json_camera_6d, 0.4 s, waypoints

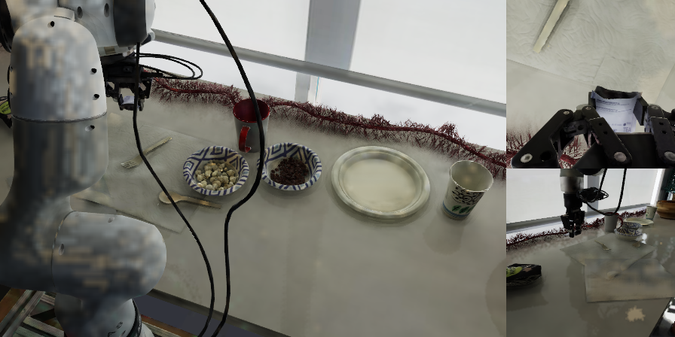R -310 -162 1309, 3 68 74, -100 -4 7, 46. Camera 912, 0 -68 -73
{"arm": {"position": [-0.310, -0.162, 1.309], "rotation": [-0.074, 0.736, -0.673, -0.997, -0.037, 0.069], "gripper": 0.046}}

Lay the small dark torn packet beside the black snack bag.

{"arm": {"position": [-0.422, -0.213, 1.314], "rotation": [0.225, 0.716, -0.660, -0.974, 0.170, -0.148], "gripper": 0.006}}
